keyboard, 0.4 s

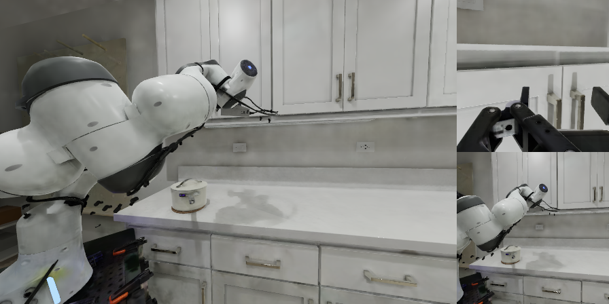R -26 -195 825, -29 20 93, -95 0 -30, 65. Camera 350, 0 5 100, 100 2 0

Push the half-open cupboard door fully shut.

esc
